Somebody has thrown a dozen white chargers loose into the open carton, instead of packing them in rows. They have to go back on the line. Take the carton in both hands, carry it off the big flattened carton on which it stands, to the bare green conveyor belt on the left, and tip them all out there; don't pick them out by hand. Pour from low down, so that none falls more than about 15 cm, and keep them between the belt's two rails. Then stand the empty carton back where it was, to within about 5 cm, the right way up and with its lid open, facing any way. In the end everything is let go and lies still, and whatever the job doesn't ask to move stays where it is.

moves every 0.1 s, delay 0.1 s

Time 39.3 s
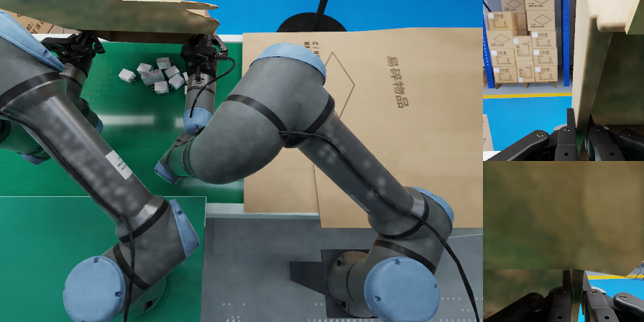C570 R472657409505495600600500495009 L380668423507508599600500493009

R502500501 L497499500
R502500501 L497499500
R502500501 L497499500
R502500501 L497499500
R502500501 L497499500
R502500501 L497499500
R502500501 L497499500
R506496502497500500491 L501498498497499500492
R509492502494500499491 L504496496494498499492
R518484504488499498491 L514494492488497498492
R524479505484499498491 L520493489484497498492
R536476505478498497491 L532493482478497497492
R542475503476498497491 L539493478476497497492
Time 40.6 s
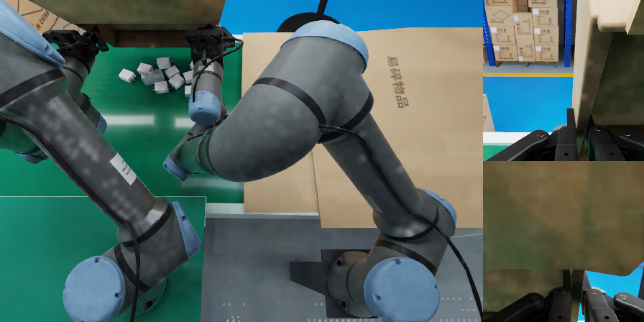C570 R476652410504509600600497497009 L384667420505522598600497496009

R551478501474497496491 L548495472474496496492
R554482500474497497491 L552496470474496497492
R559487497475497496491 L557498466474496497492
R561490495475498496491 L560499464475496497492
R563494493477498496491 L561501463477497497492
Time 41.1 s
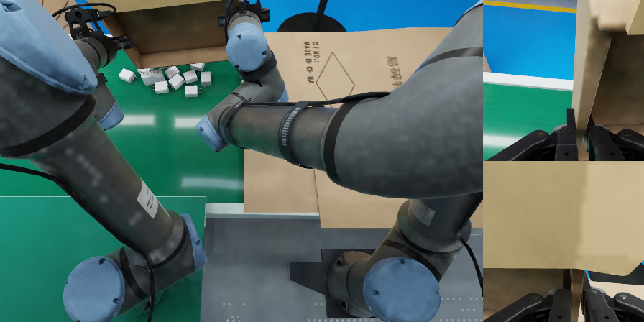C570 R501643409500551586599491505009 L409665406503562578599491504009

R563497492477498497491 L562501463478497497492
R562500491479498497491 L562502463478497497492
R562501490479498497491 L562502462479496497492
R562503489481498497491 L561502464480497498492
R562505488481498497491 L562502464481497498492
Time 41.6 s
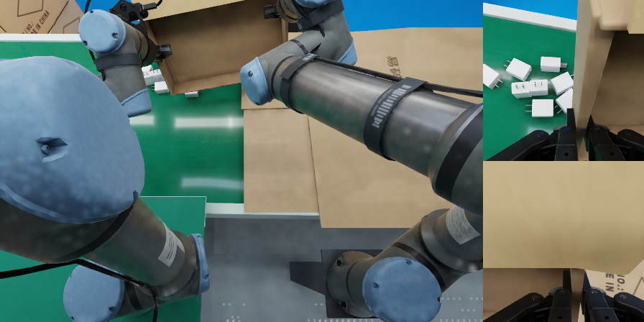C570 R528644405501578562599489513009 L439667388504586552599488513009

R562507487482498497491 L561503464482498498492
R561508486482498497491 L561503463482497497492
R562510485483498497491 L562503464483498498492
R562510485483498497491 L562503464482497498492
R562512484483498497491 L562504464483498498492
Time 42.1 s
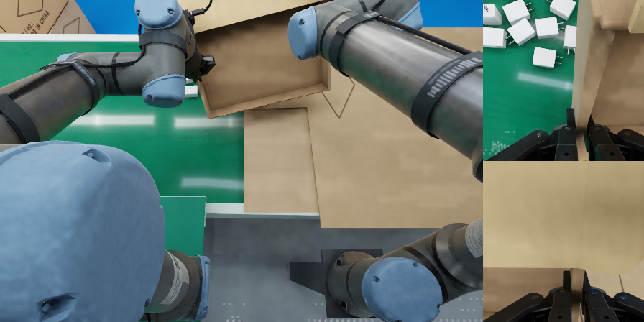C570 R556648397502593537598490520009 L468668371506597524597489520009

R562514483483498497491 L562505464483497498492
R563516482483498497491 L563505464483498498492
R563517482483498497491 L563505464483498498492
R562518481483498497491 L563506465483498498492
R562519481484498497491 L563507465484498498492
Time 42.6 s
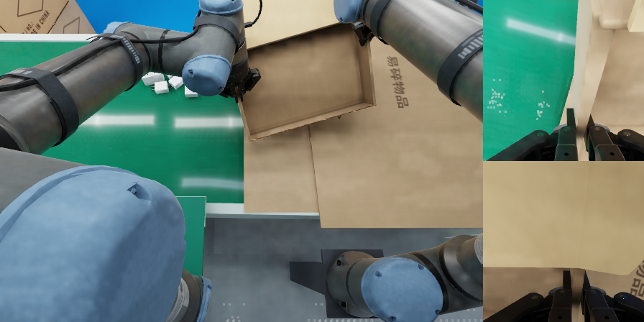C570 R584655389505599510596492526009 L497670354509600497596492526009

R563521480484498497491 L563507465484498498492
R563522480484498497491 L564507465484498497492
R563524479484498497491 L564508466483498498492
R563525479484498497491 L564510466483498498492
R563527478484498497491 L564512467484498498492
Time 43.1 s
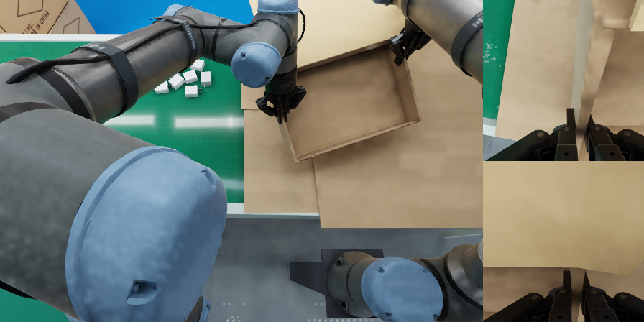C570 R612665379510598484595496531009 L527673338514595472595495530009

R563529479484499498491 L564513468484498498492
R561532480485499498491 L562516471485498498492
R559534481486499498491 L559518473485498498492
R551534485489498498491 L551522478489499498492
R545534488491499498491 L545524483491499499492
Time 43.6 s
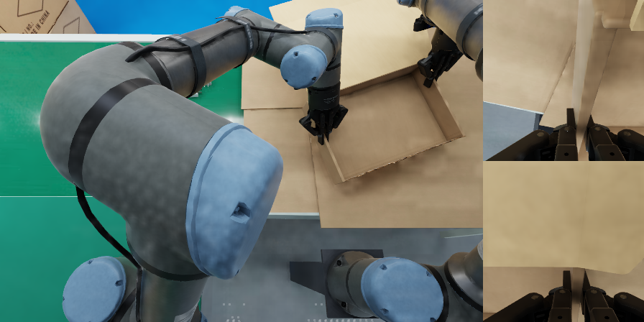C570 R639679369513591461594500533009 L556680325518585451594500534009

R535533493495499499491 L534528490496500500492
R530532495 L528530494
R520528500 L518529498
R515526501 L513526500
R508519502 L507520501
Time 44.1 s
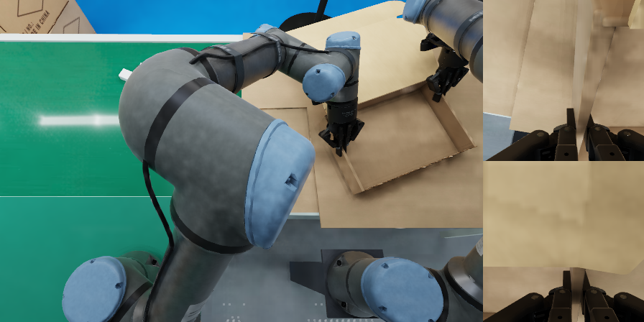C570 R653693366515589456594501534009 L570693321519582446594501534009

R507515502 L505515501
R503508501 L502508500
R502504501 L501503499
hold
hold
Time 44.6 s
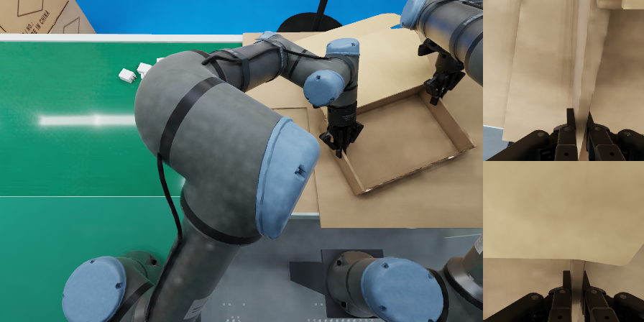C570 R654698367515589456594501534009 L571697322519582446594501534009

R501499500500500500526 L499500499499500500527
R501499500500500500526 L499499498499500500527
R500491497500500500526 L498491496499500500527
R498484494500500500515 L498484495500500500516
R494465487500500500522 L495465488501500500521
